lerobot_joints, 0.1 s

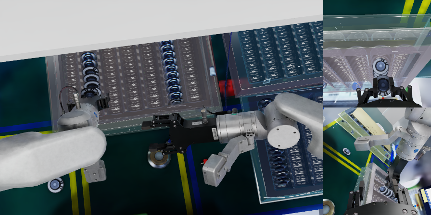R joints 32 54 -68 -110 -1 -24 20, 295 50 193, 5 97 -24, 67 15 72, 53. L joints -95 48 125 -119 47 3 -57, 412 186 116, 50 3 -87, -6 100 0, 22. Camera 170 49 1021, 22 -3 -98, -12 -99 0
{"right_j1.pos": 31.8, "right_j2.pos": 53.9, "right_j3.pos": -68.0, "right_j4.pos": -109.6, "right_j5.pos": -0.9, "right_j6.pos": -24.2, "right_j7.pos": 19.6, "right_grip.pos": 75, "left_j1.pos": -94.6, "left_j2.pos": 47.8, "left_j3.pos": 125.3, "left_j4.pos": -119.0, "left_j5.pos": 46.6, "left_j6.pos": 2.9, "left_j7.pos": -57.1, "left_grip.pos": 31}

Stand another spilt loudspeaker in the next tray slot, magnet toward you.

{"right_j1.pos": 31.8, "right_j2.pos": 53.9, "right_j3.pos": -68.0, "right_j4.pos": -109.6, "right_j5.pos": -0.9, "right_j6.pos": -24.2, "right_j7.pos": 19.6, "right_grip.pos": 75, "left_j1.pos": -94.4, "left_j2.pos": 47.5, "left_j3.pos": 125.5, "left_j4.pos": -118.9, "left_j5.pos": 46.7, "left_j6.pos": 3.1, "left_j7.pos": -57.1, "left_grip.pos": 16}
